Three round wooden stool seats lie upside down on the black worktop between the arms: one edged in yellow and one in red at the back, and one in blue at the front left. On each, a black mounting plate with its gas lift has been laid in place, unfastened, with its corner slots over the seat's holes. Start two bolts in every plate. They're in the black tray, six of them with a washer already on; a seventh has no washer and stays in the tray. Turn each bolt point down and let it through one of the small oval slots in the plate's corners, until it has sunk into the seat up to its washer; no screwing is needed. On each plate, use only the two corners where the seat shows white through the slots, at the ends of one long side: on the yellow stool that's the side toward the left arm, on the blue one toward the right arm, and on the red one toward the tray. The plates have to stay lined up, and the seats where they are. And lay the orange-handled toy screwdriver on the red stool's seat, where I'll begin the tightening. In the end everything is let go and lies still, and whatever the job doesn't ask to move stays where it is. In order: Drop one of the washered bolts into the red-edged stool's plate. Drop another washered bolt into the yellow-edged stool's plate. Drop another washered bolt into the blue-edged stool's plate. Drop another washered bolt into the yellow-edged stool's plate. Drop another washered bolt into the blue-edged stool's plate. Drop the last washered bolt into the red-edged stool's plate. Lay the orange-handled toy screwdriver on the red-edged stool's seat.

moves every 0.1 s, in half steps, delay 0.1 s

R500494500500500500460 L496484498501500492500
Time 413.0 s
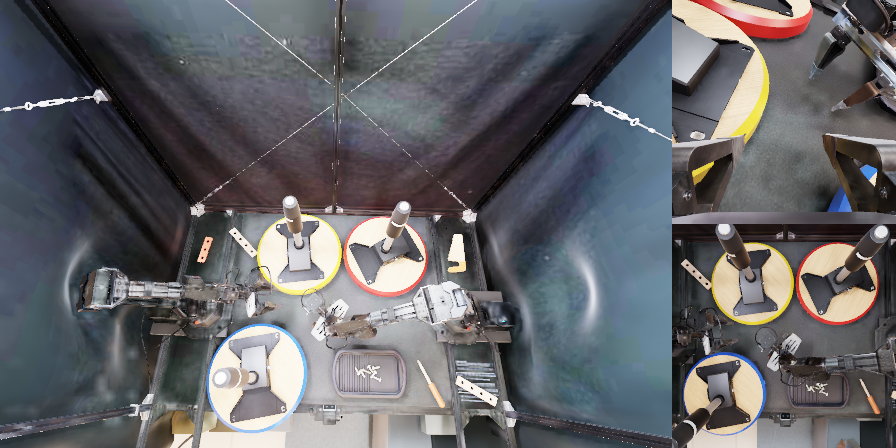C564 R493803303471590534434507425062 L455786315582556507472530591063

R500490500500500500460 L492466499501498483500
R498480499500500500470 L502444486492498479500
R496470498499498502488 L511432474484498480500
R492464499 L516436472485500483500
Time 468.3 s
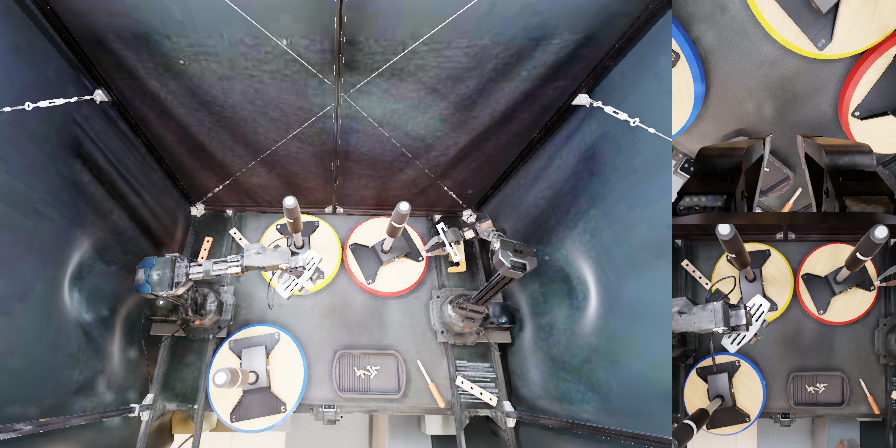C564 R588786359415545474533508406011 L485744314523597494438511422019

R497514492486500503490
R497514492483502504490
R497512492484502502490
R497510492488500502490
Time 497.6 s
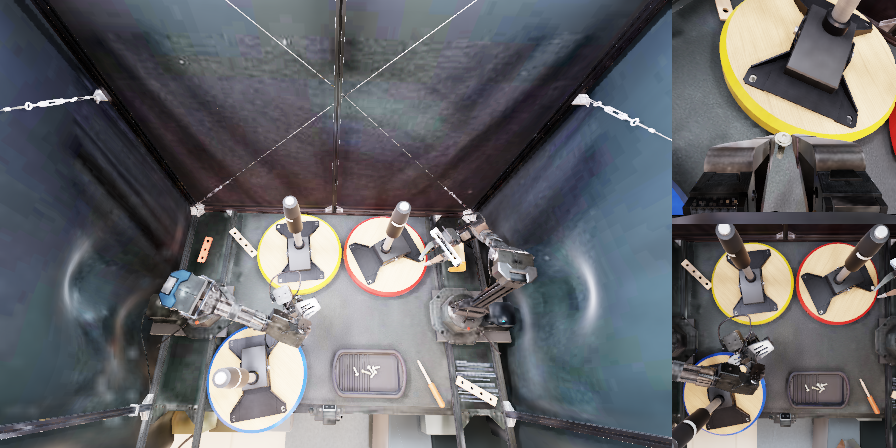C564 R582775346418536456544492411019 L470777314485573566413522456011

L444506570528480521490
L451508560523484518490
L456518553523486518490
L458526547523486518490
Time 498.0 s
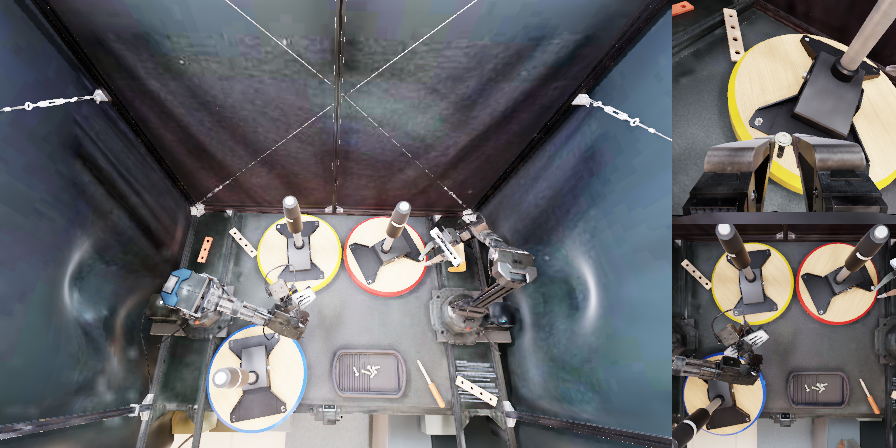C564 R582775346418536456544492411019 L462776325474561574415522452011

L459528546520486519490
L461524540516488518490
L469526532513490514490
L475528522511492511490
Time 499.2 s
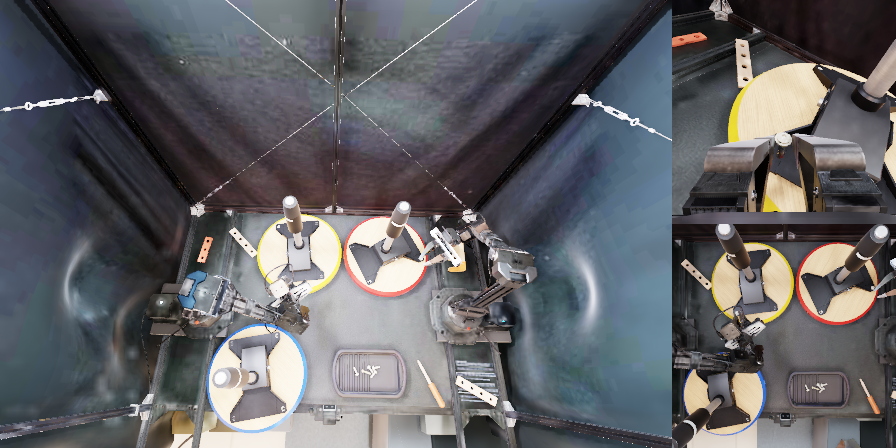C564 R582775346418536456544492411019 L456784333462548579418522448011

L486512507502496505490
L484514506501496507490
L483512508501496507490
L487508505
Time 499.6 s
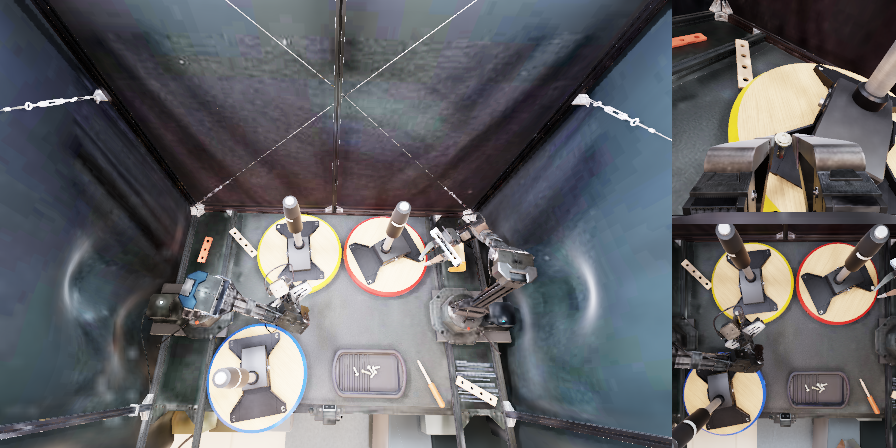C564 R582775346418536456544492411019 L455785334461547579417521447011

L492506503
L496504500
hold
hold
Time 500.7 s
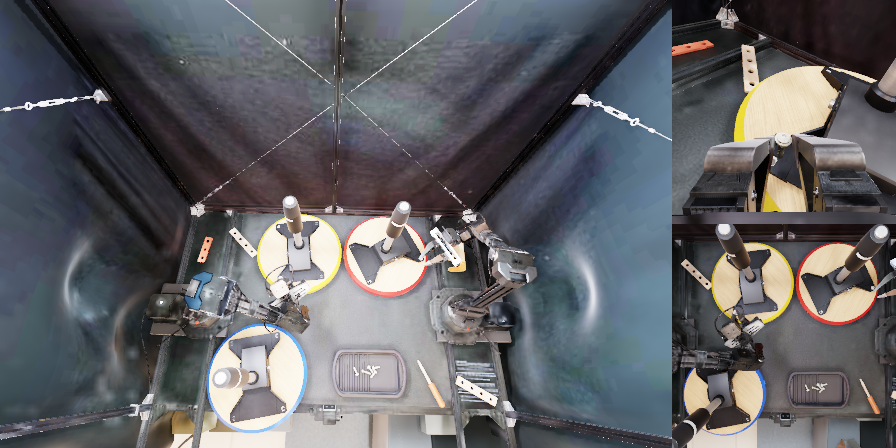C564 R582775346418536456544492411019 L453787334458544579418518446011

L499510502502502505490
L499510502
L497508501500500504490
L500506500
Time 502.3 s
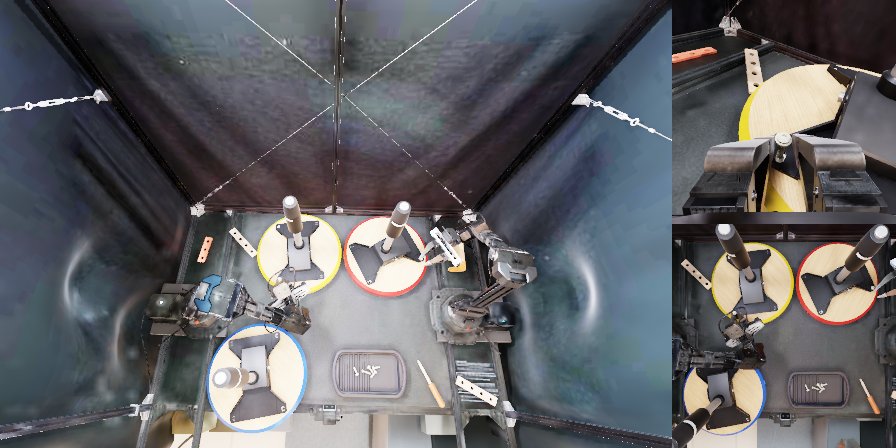C564 R582775346418536456544492411019 L452791335454539580417513446011

L501508503
L501508503500502504490
L500508500
L500510500500500504490
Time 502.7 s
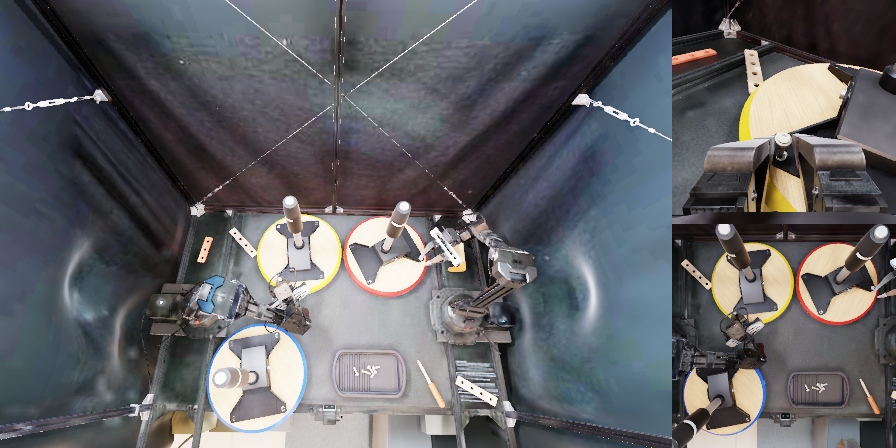C564 R582775346418536456544492411019 L452792335454537581416511447011

L498506499
L498504499
L498502499
hold
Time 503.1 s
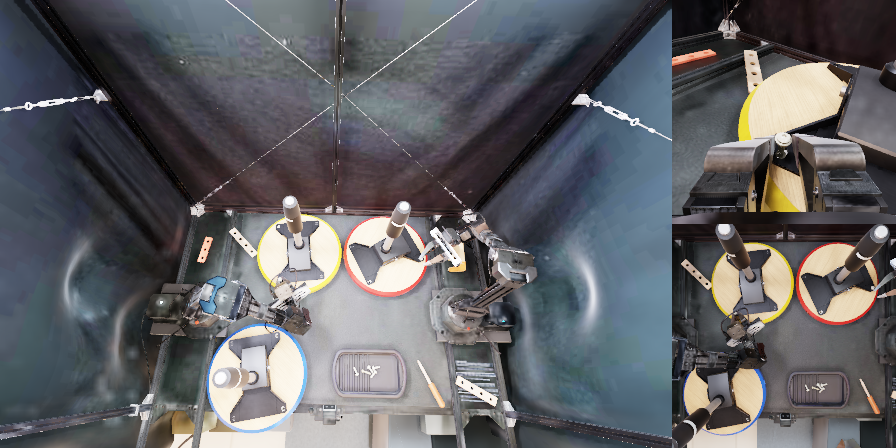C564 R582775346418536456544492411019 L452793335454536581416511447011

L498504499
L498506499
L498504499
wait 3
L498500499499500502514
L498502499499500502509
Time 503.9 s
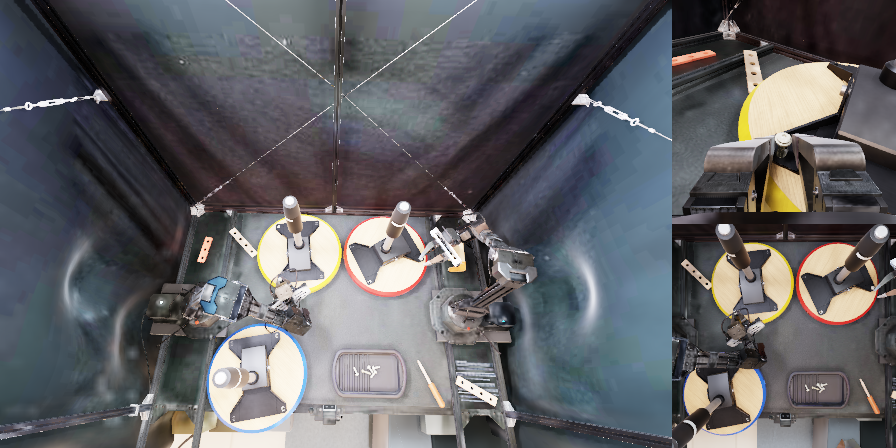C564 R582775346418536456544492411019 L452794335454536581416510447011

L500502500500500500506
hold
hold
hold
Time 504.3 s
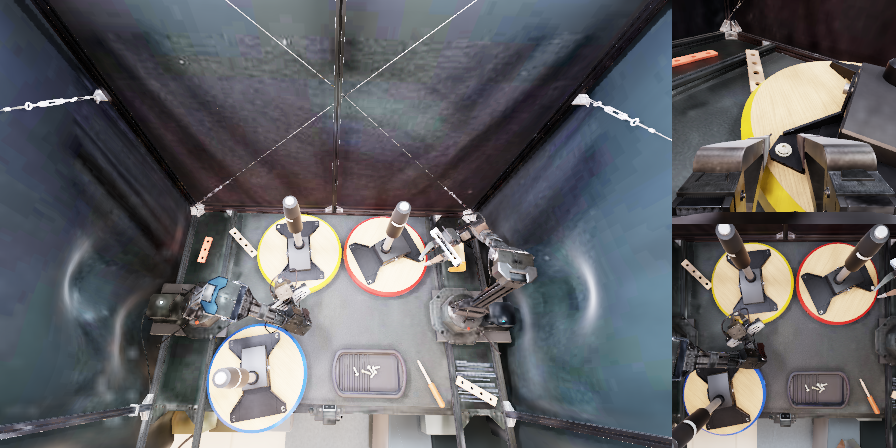C564 R582775346418536456544492411019 L451794335453536581416509447019

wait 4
R496490490507496499500 L500488496
R493480480512492498500 L500476489
R480482455522482494500 L484454487500494500500
R468490432527474492500 L469436485498492499500
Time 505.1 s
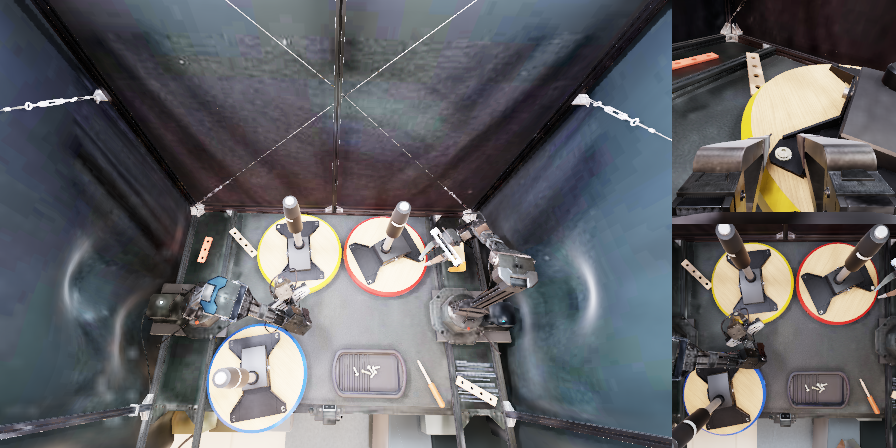C564 R581773343420541455548498412019 L451791335452535580417510445019

R474496448520480493500 L475452487498494499500
R478502454518482494500 L458464491498492499500
R476506453518484494500 L439468496497490501500
R472508447520480493500 L427466497497488501500
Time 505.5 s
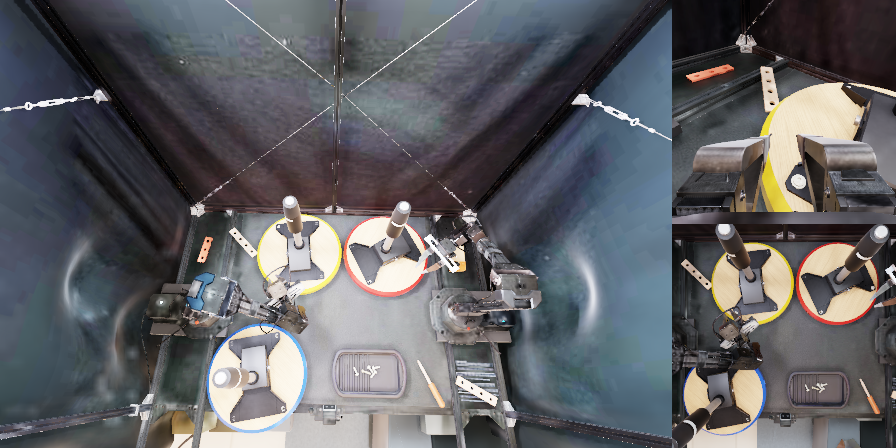C564 R577772336427549452557506418019 L445785334448536577419509442019

R471508444520480493500 L424470500498488499500
R470510444523480492500 L419476502498488499500
R471512446521482492500 L420480505498488499500
R467514440523480492500 L422484504498490499500
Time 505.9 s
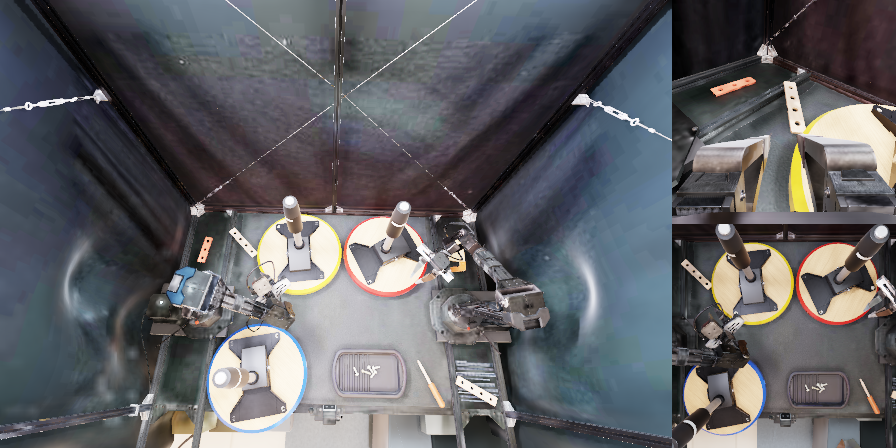C564 R572773327435559451568515428019 L432780334443537574423509436019

R463516434525476491500 L428486502498494499500
R472512449518482493500 L450490500
R470514448520482493500 L472496499
R467518445524482490500 L490500498
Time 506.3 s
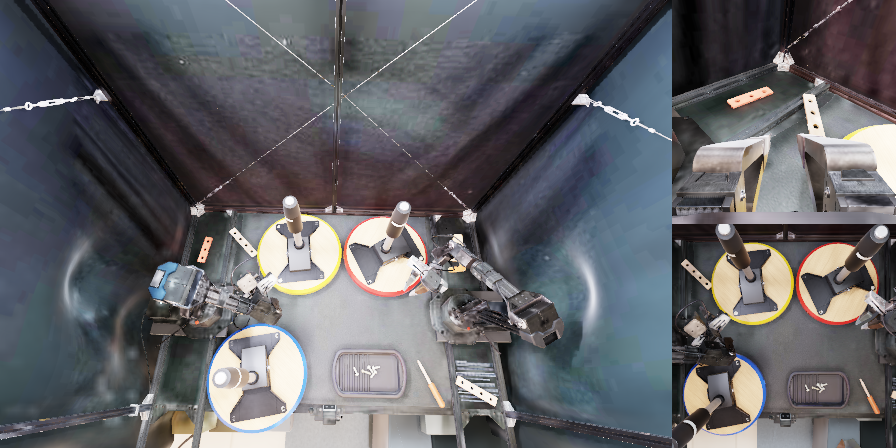C564 R566774317445569453577522440019 L422777335441538571426509434019

R471514451518482493500 L495502496
R470514448520480493500 L497502497
R467518445524480490500 L497502497
R472512453520482493500
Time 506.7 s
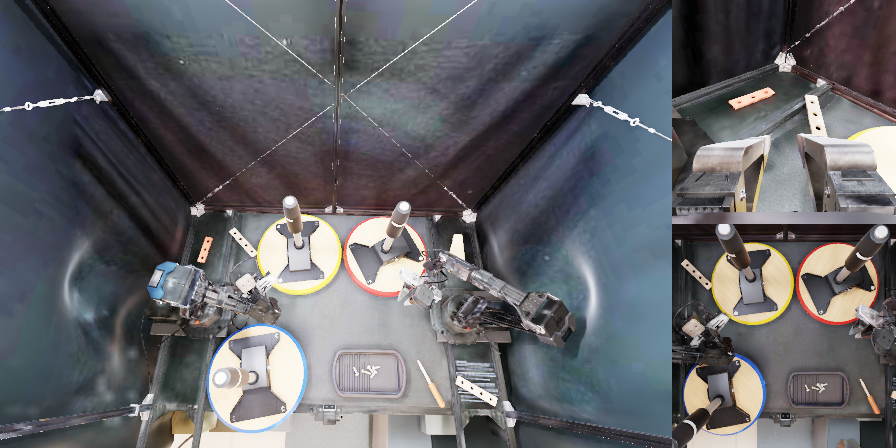C564 R561777308454577457585524453019 L421777335441538571426509433019

R465510455523482497500
R459512454526482496500
R461508458521482496500
R461510453524480495500
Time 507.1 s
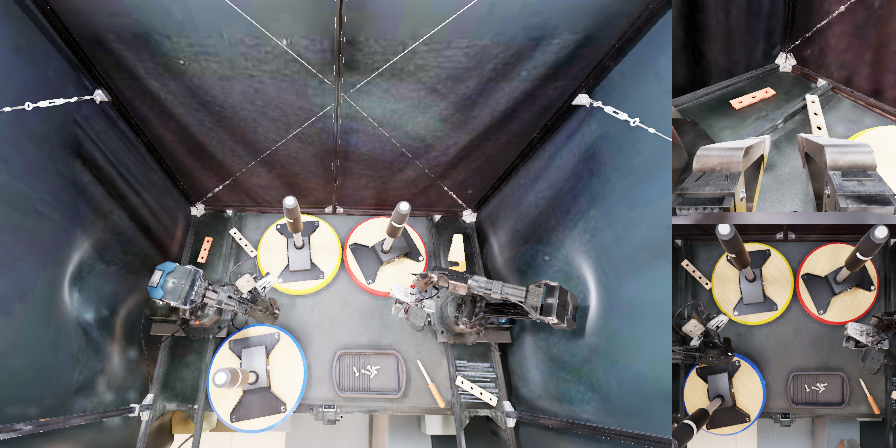C564 R556780298462585463591526468019 L421777335441538571426509433019

R455514453528480495500
R460512455523480497500
R458510452523480497500
R452512449526480496500
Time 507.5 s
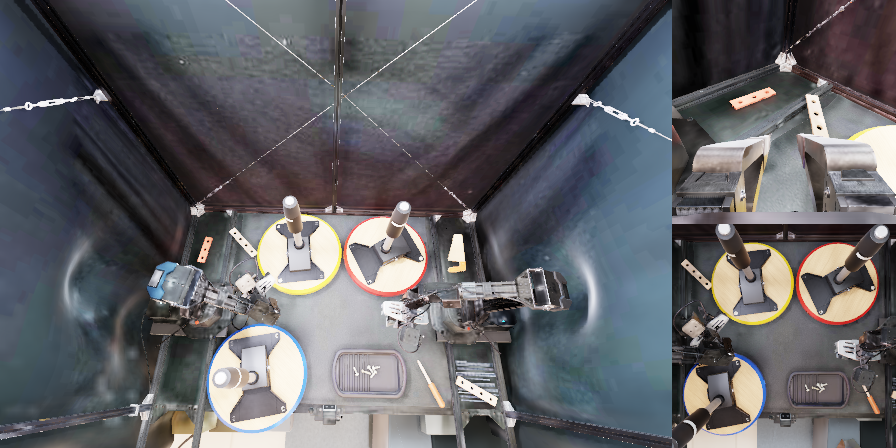C564 R551782290471591471595525483019 L421777334441538571426509433019

R458510452522482499500
R456512449522478499500
R449514446526478496500
R455510453522482499500
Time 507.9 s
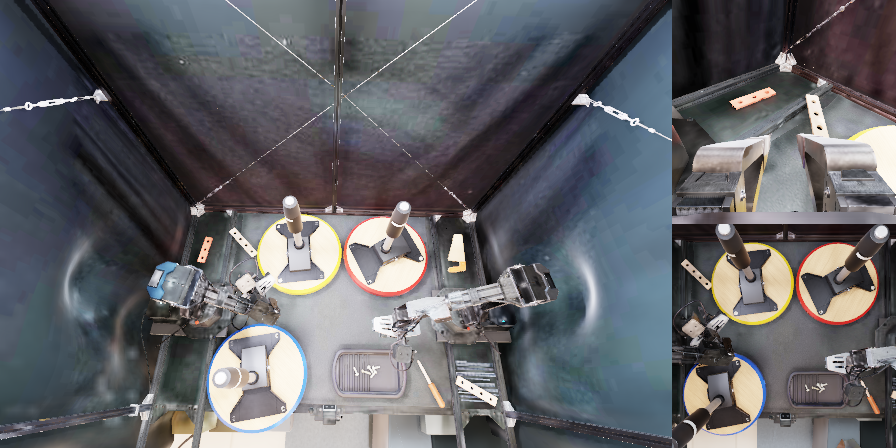C564 R544786280478596483598522499019 L421777334441538571426509433019

R457512447522480499500
R452514445525478498500
R458512450520480498500
R458514445521480496500
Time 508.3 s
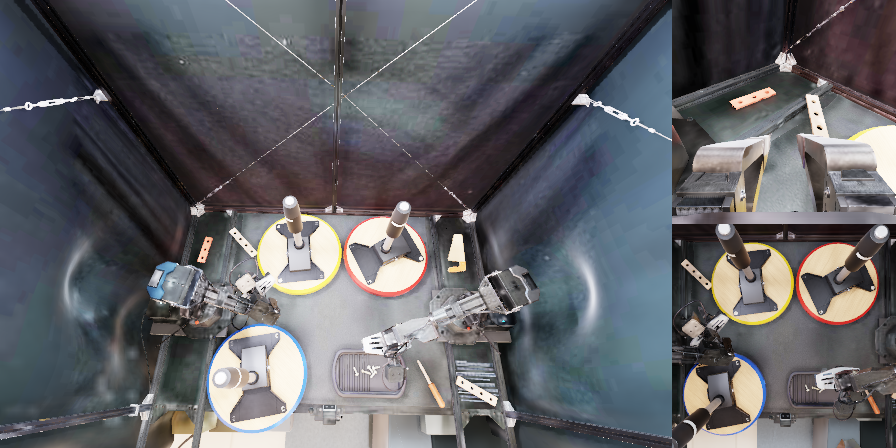C564 R539788273483598493598518513019 L421777334441538571426509433019

R451516440525480498500
R457516447520482498500
R461516449519480497500
R462516456518484499500
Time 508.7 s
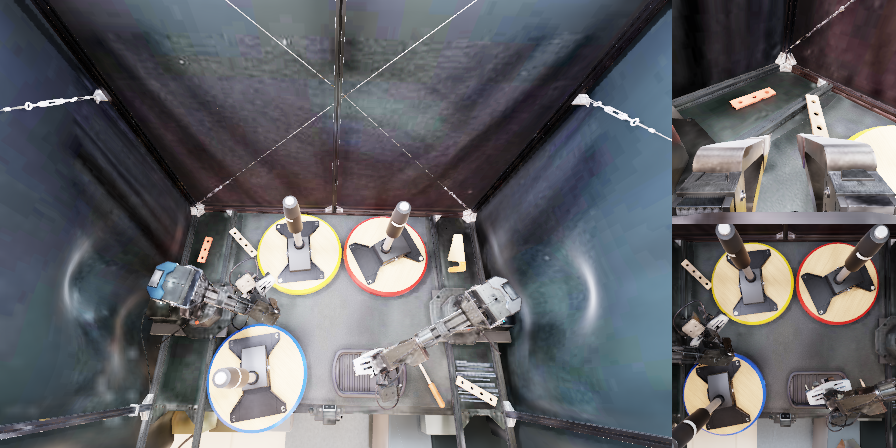C564 R532793263488599506596510528019 L421777334441538571426509433019

R465516455517484501500
R467510460513486501500
R475504472508490501500
R478504480506494502500
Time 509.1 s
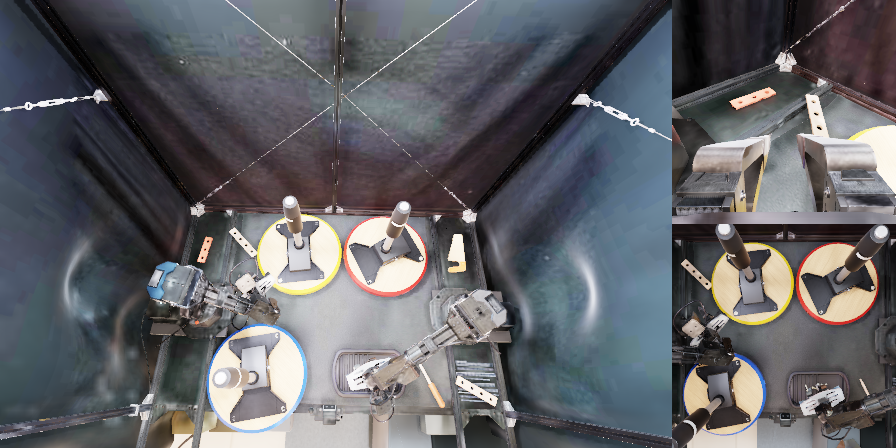C564 R528796258489599513593505535019 L421777334441538571426509433019

R482506481503494503500
R484506480503494503500
R484504480503494503500
R484504482503496503500
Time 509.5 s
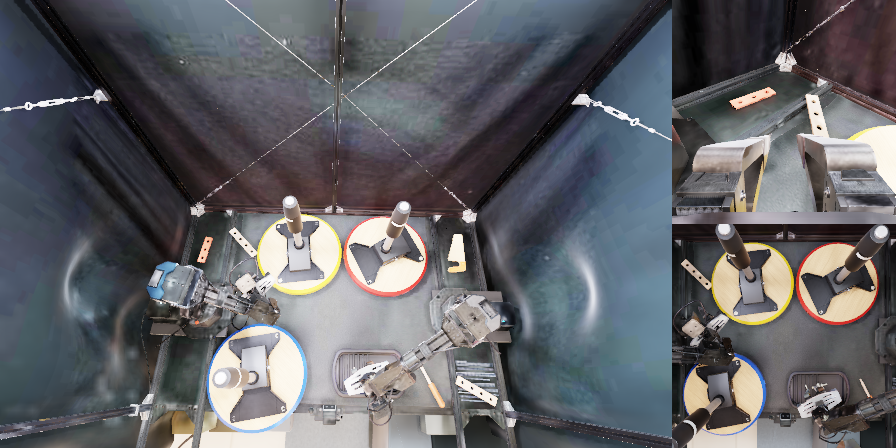C564 R527798256490598517592503538019 L421777334441538571426509433019

R484504482503496503500
R484504482503494503500
R487498486500496504500
R489496491
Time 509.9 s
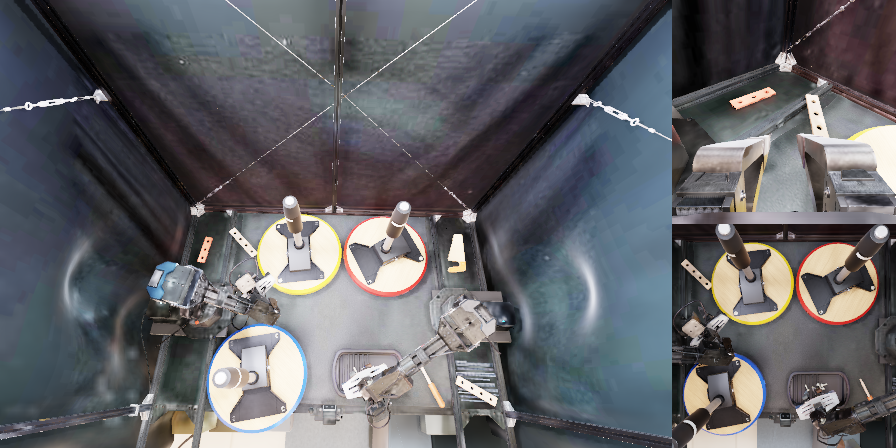C564 R526800254490598519592501540019 L421777334441538571426509433019

R491492492
R491490492
R491492492
R489492491
R492494492
R495498496
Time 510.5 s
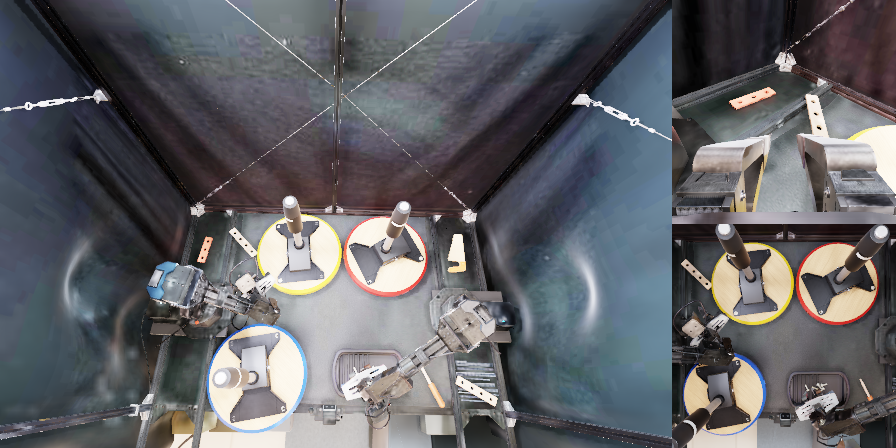C564 R525800254489598519591502541019 L421777335441538571426509433019

R497496497
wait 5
R500510500501500498500
R499522502
R501520503
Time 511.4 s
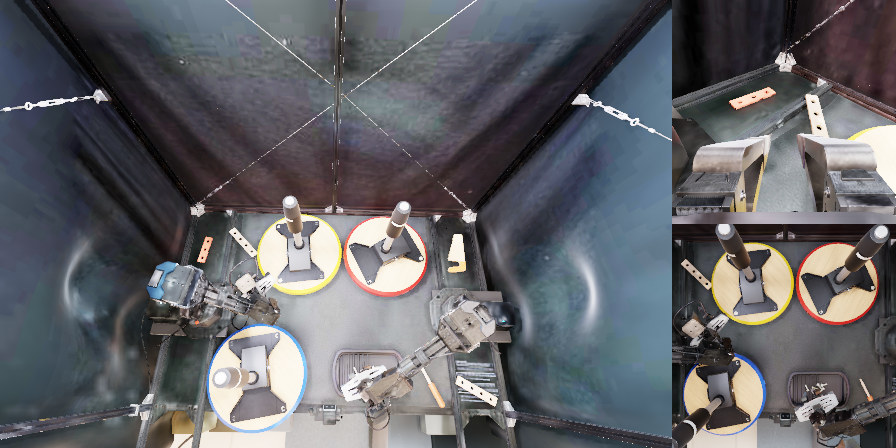C564 R524800253489598518591503541019 L421777335441538571426509433019

R502522501503500497500
R503524503
R503526503
R502520501502500496500
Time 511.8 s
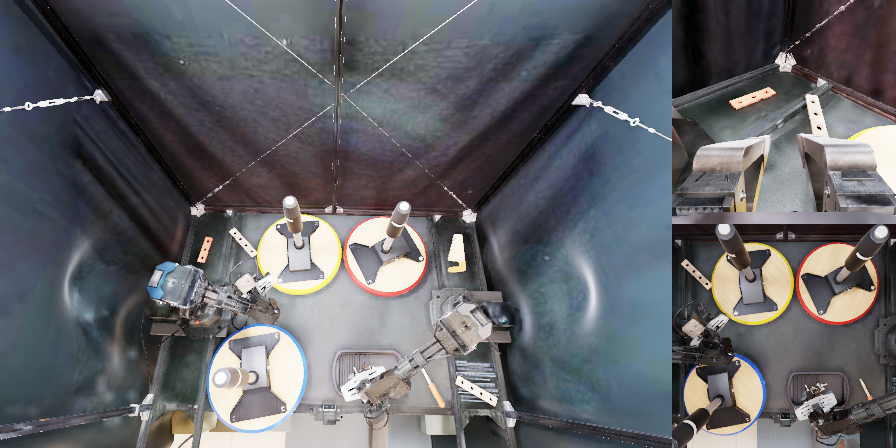C564 R524804253489598519591502541019 L421777335441538571426509433019

R503520503
R504522502
R501516503
R503514503
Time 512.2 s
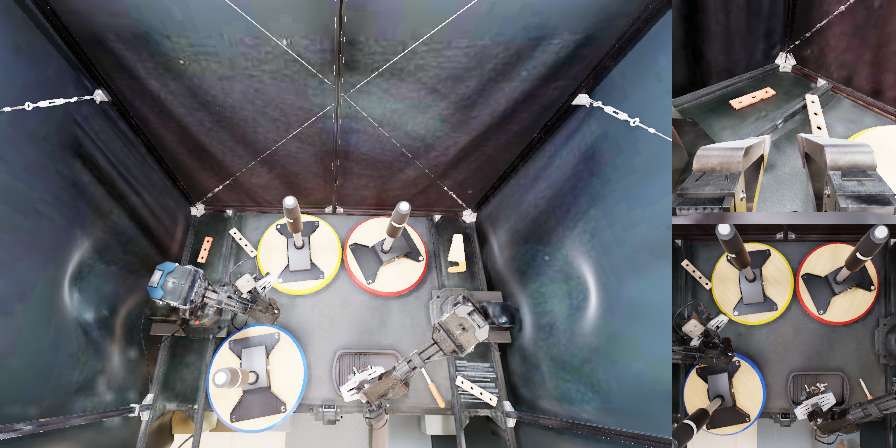C564 R524806253490598520591501541019 L421777335441538571426509433019

R503514503
R504512506
R504510506
R506508507
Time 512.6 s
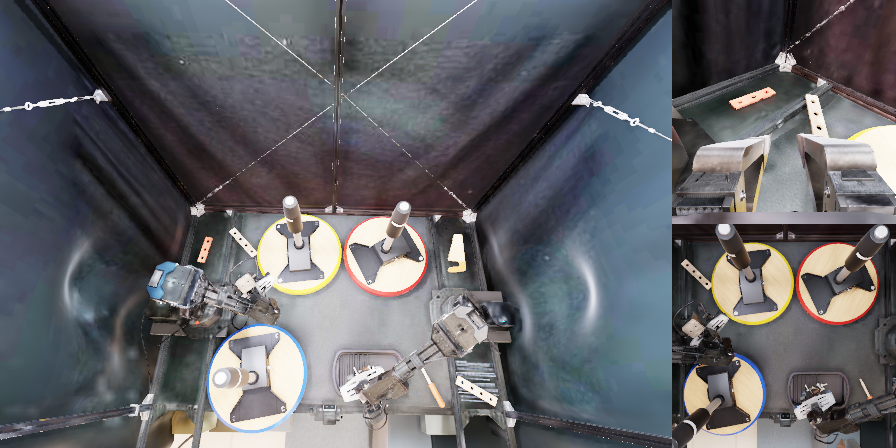C564 R524807253490598519591501541019 L421777335441538571426509433019

R504506506
R504506506
R506506507
R506506507
R504506506
R503506503
R504504506
R500500504
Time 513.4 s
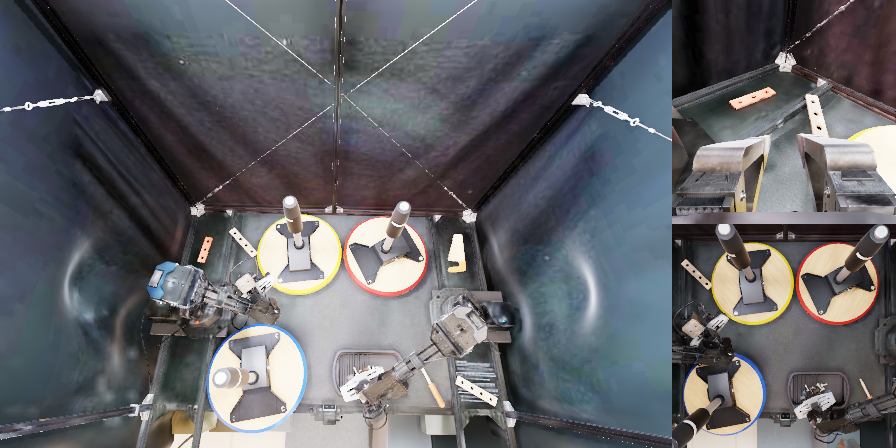C564 R524808253491598520591500541019 L421777335441538571426509433019

R498500504
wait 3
R500500500501502498480
R500498500500502500480
R500500500500500500489
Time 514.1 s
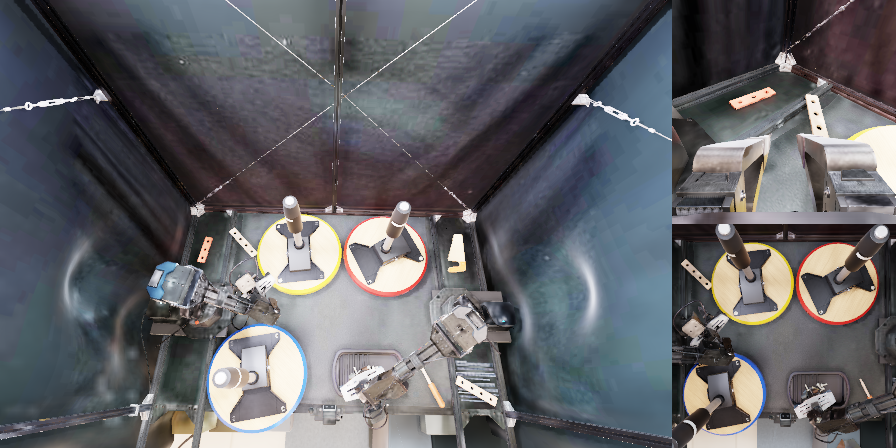C564 R525808253491598520591500541011 L421777335441538571426509433019

R496500498500500500489
R499500497500500500489
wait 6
R500492500
R498484499
R498470499
R497454501
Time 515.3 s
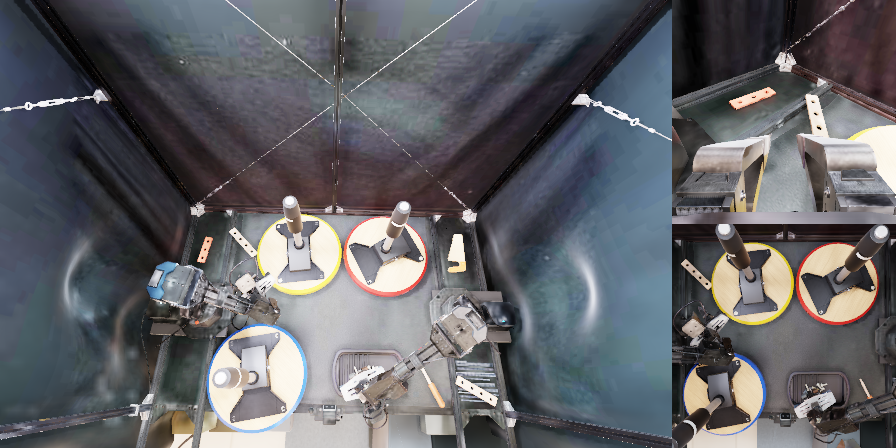C564 R525808253492597521591499540011 L421777335441538571426509433019

R486438492487506505490
R474426485476508510490
R458430482466514509490
R450434479458518506490
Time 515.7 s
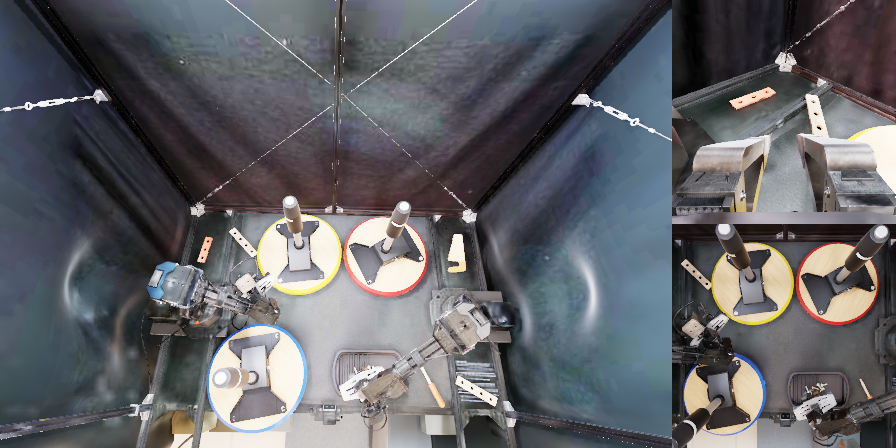C564 R523802252493599515593502537011 L421777334441538571426509433019

R443440476454520507490
R441442475454522507490
R436444471453520508490
R437446469454520507490
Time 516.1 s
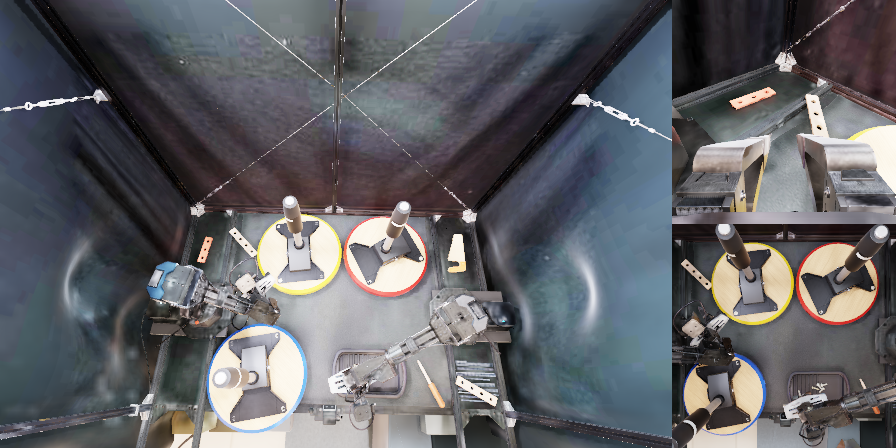C564 R515795249492599491597510523011 L421777334441538571426509433019

R437452469454520507490
R439460470455520505490
R436466471455520505490
R433464469452520506490
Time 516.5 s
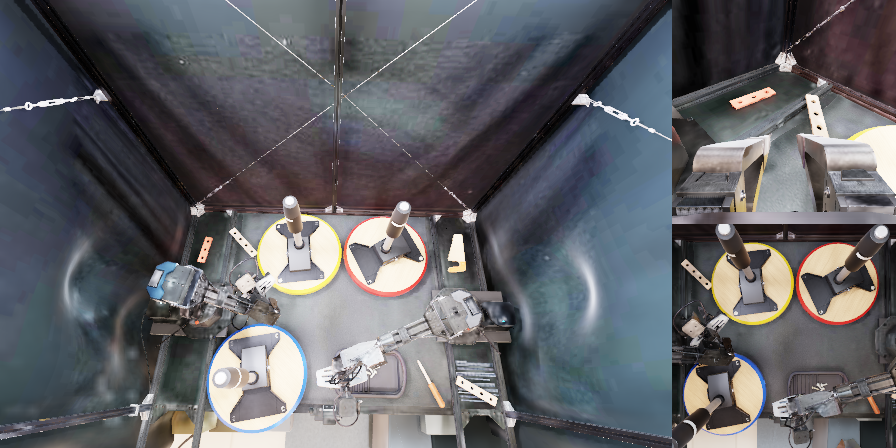C564 R504789244487593467598516507011 L421777334441538571426509433019

R431464469452520506490
R428464470454520507490
R427466467454520507490
R427464467454520507490
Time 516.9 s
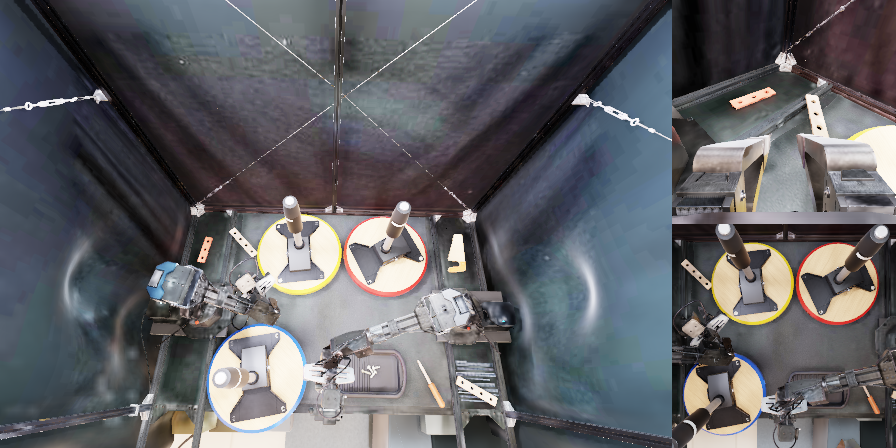C564 R493786239480581445598518491011 L421777334441538571426509433019

R426464469454522507490
R424466470454524507490
R419466470455524509490
R424470470457524508490
